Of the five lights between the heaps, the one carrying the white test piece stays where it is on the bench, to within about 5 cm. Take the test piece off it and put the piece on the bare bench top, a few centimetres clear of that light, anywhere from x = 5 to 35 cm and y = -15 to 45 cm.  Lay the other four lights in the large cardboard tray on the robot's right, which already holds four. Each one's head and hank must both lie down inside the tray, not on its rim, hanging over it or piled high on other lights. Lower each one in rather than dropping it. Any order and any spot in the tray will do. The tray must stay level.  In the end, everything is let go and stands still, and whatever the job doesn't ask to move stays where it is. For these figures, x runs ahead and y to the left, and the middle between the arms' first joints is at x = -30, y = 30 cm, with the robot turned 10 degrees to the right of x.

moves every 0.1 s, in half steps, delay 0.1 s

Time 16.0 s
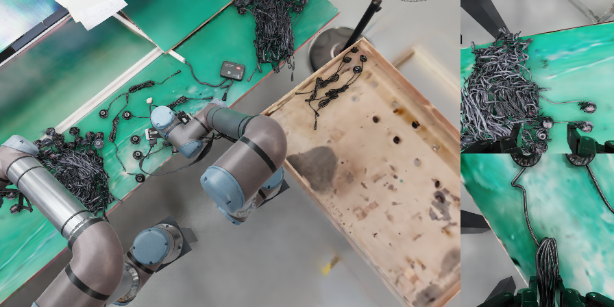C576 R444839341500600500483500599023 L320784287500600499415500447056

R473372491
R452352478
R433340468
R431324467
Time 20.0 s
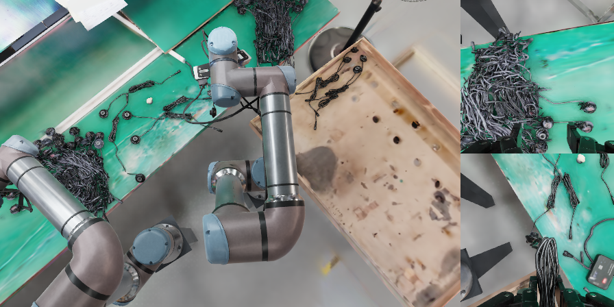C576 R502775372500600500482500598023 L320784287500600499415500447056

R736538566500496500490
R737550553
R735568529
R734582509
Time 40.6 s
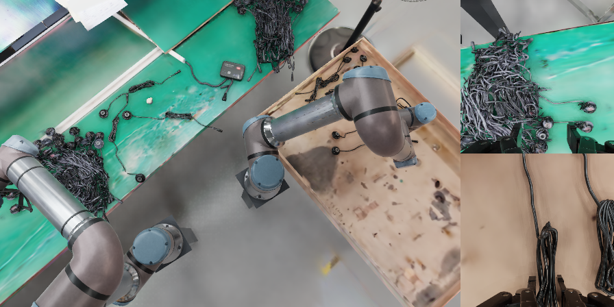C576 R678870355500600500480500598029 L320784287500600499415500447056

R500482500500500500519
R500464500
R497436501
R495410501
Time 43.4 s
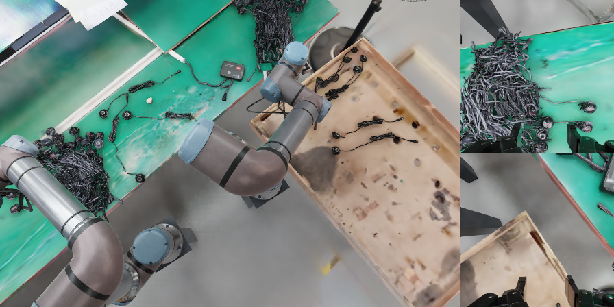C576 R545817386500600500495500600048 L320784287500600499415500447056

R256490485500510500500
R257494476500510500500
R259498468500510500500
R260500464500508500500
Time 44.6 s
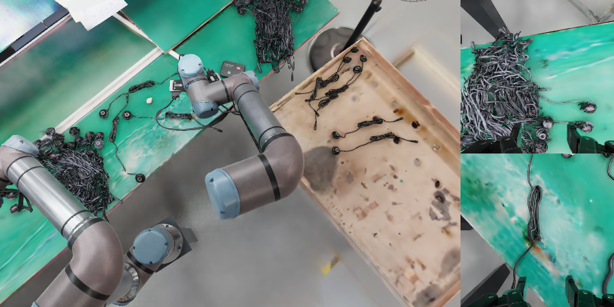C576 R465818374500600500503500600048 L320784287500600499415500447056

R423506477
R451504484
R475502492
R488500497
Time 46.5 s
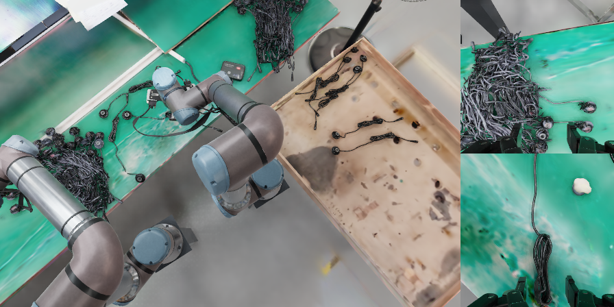C576 R446834372500600501507499600048 L320784287500600499415500447056

R495570497
R498550496
R499532497
R500518496
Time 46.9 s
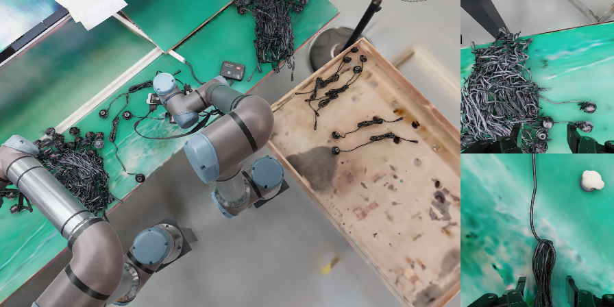C576 R445842372500600501507499600048 L320784287500600499415500447056

R500510496
R500506496
R500504496
R501502498
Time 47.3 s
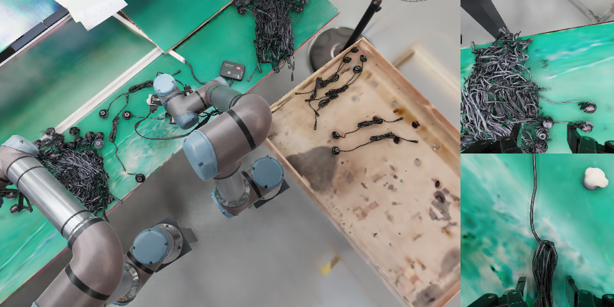C576 R445843372500600501507499600048 L320784287500600499415500447056

R501502498
hold
R500500500500500500460
R500498500500500500460
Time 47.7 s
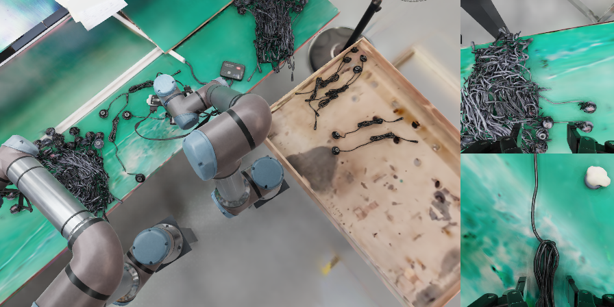C576 R445843371500600501507499600048 L320784287500600499415500447056

R500498500500500500460
hold
R500482500500500500464
R499466502500500500476
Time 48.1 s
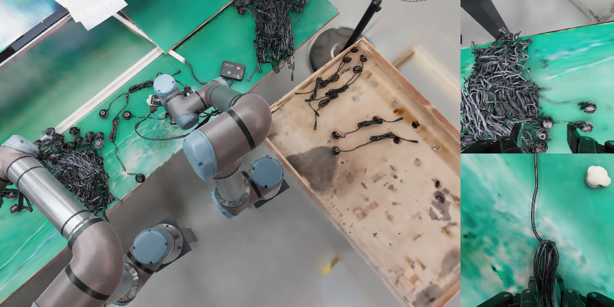C576 R445843371500600500507500600024 L320784287500600499415500447056

R495436501500500500476
R492412502500500500476
R480382502
R471360501
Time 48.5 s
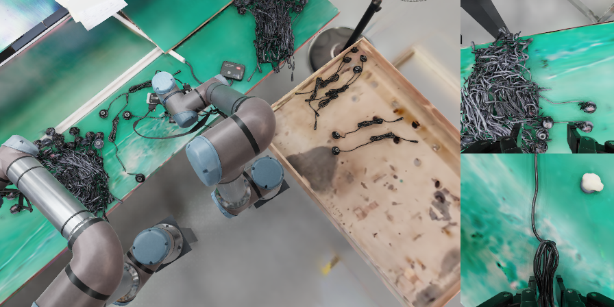C576 R444835371500600500507500600024 L320784287500600499415500447056

R444340499
R421328499
R393326496
R372328495
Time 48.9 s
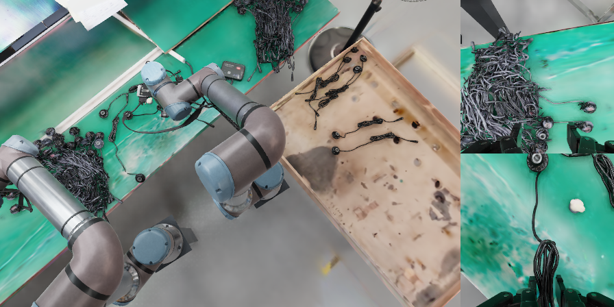C576 R437816371500600500507500600024 L320784287500600499415500447056

R375324494
R387320494
R407328495
R428334496
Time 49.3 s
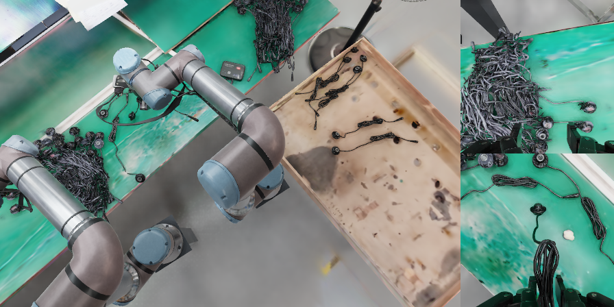C576 R423795371500600500507500600024 L320784287500600499415500447056

R445354497
R457372497
R472410499
R482442499
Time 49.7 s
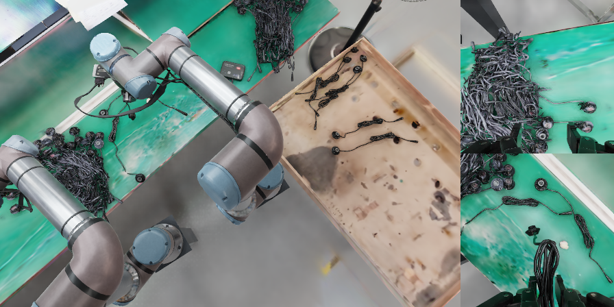C576 R416778370500600500507500600024 L320784287500600499415500447056

R490468501
R495484501
R497492501
R497496501
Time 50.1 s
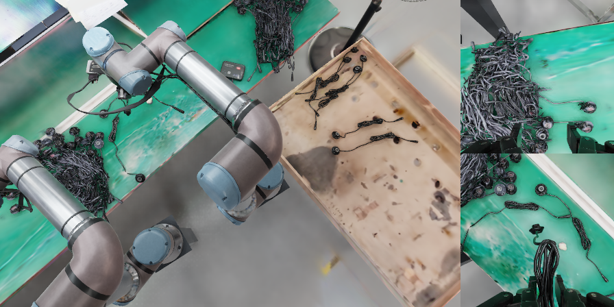C576 R415775370500600500507500600024 L320784287500600499415500447056

hold
hold
hold
R517502503
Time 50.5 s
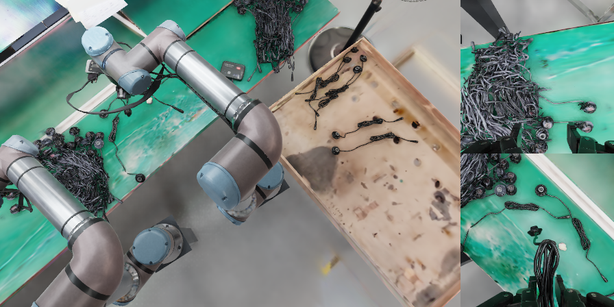C576 R415774370500600500507500600024 L320784287500600499415500447056

R534502506
R559502510
R579500513
R602500517
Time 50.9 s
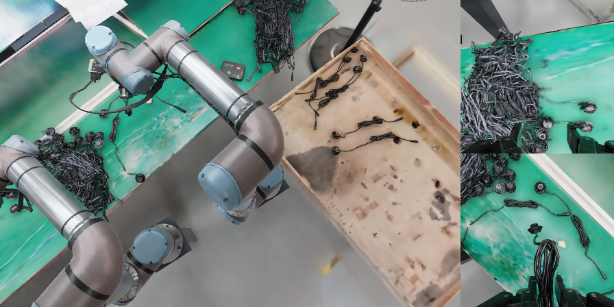C576 R419774371500600500507500600024 L320784287500600499415500447056

R620500519
R643500524500496500490
R660500525
R683502530500494500490
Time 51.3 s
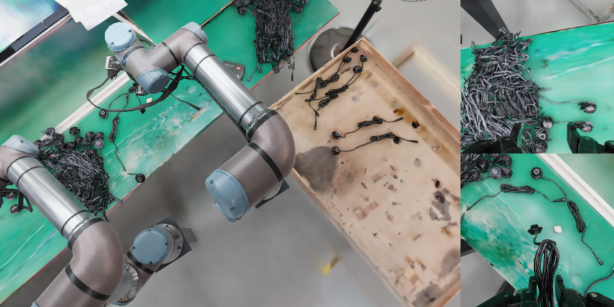C576 R434774374500600500506500600024 L320784287500600499415500447056

R701502531500492500490
R718502534500492500490
R730502534500490500490
R737502534499490502490
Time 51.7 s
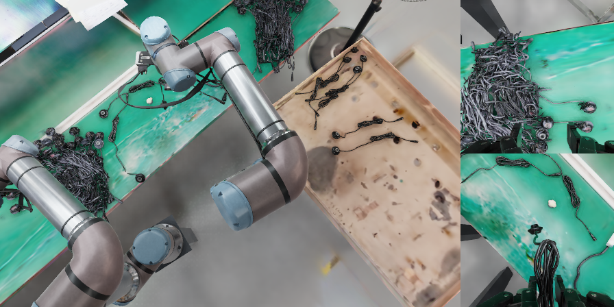C576 R459774379500600500503500600024 L320784287500600499415500447056

R741504534499488502490
R742504533499488502490
R742506530500488500490
R743510524500488500490
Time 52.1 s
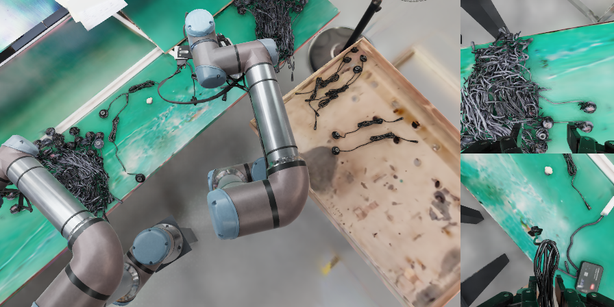C576 R488774384500600500498500600024 L320784287500600499415500447056

R744512518500488500490
R745518506500486500490
R744522499500486500490
R744528484500486500490
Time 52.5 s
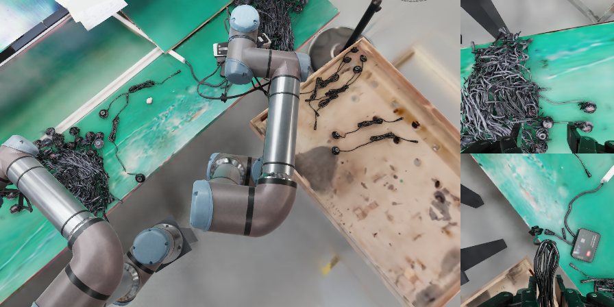C576 R517775386500600500493500600024 L320784287500600499415500447056

R743534474500486500490
R739542458500488500490
R734550443500488500490
R724560424500488500490
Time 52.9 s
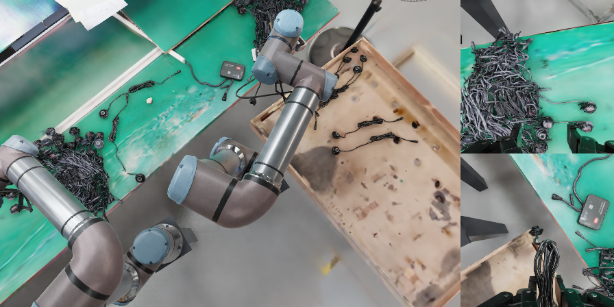C576 R547779384500600500488500599024 L320784287500600499415500447056

R718568408500488500490
R708574390500490500490
R700580379500490500490
R692584366500490500490
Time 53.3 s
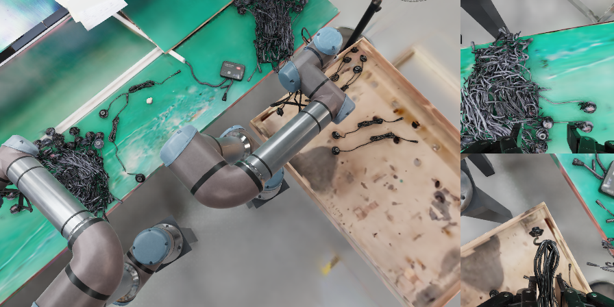C576 R573787373500600500483500599024 L320784287500600499415500447056

R684588359500492500490
R671592346499494502490
R660594337
R649598328
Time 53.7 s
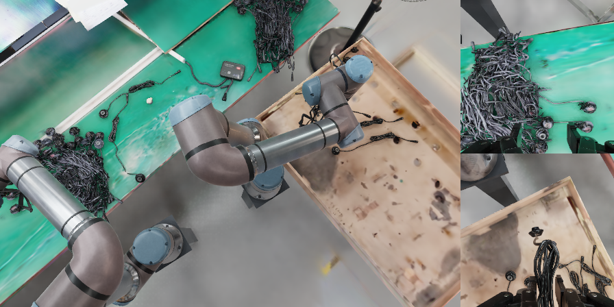C576 R596798356500600500480500598024 L320784287500600499415500447056

R642604324
R650612343
R658620364
R672628401
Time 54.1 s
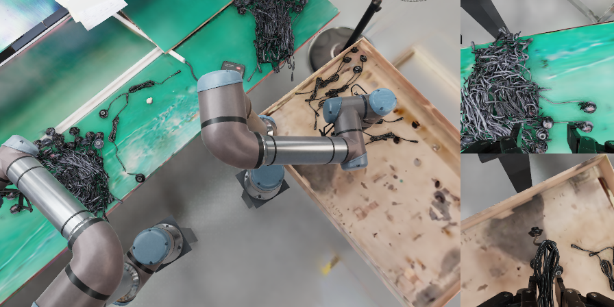C576 R614810337499600500479500598024 L320784287500600499415500447056

R685632435
R695632471
R701632496
R705632517
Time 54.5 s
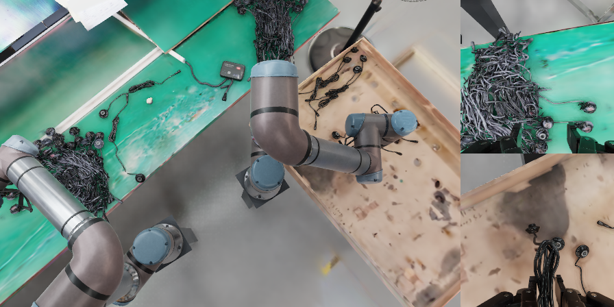C576 R637825329499600500479500598024 L320784287500600499415500447056

R705630529
R695628537
R690624538
R670622536
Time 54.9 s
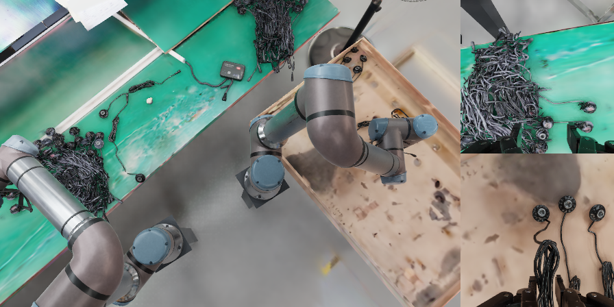C576 R661840333499600500479500598024 L320784287500600499415500447056

R651620533
R623620528
R600618524
R574610517
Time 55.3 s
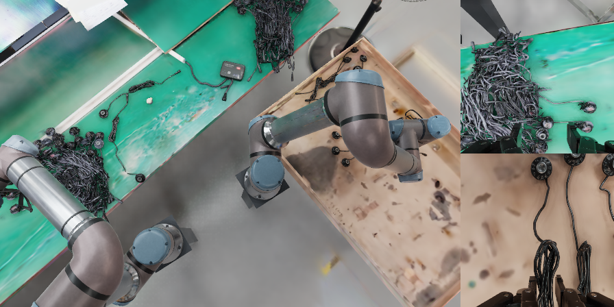C576 R679855337499600500479500598024 L320784287500600499415500447056

R554602512
R535584507
R523572505
R514548504
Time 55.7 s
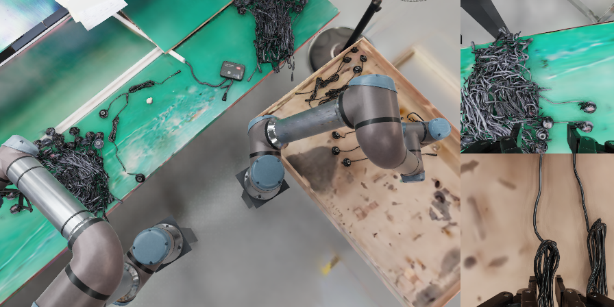C576 R685866338499600500479500598024 L320784287500600499415500447056

R508530502
R504516500
R502508501
R500504500
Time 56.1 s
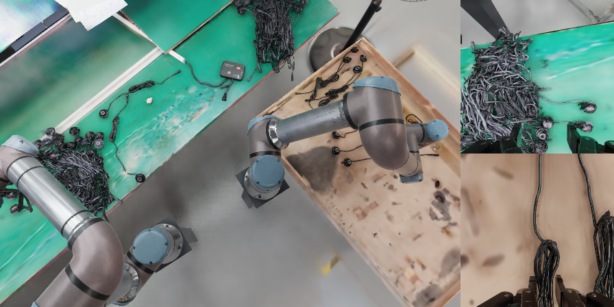C576 R686870338499600500479500598024 L320784287500600499415500447056

hold
hold
hold
R500500500500500500524
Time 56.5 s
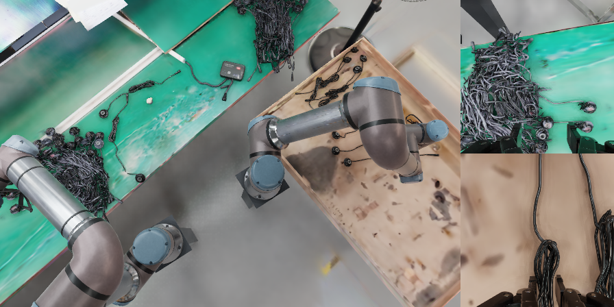C576 R686870338499600500479500598024 L320784287500600499415500447056

R498498499500500500524
R498498499500500500524
R498498499500500500524
R500480500500500500521
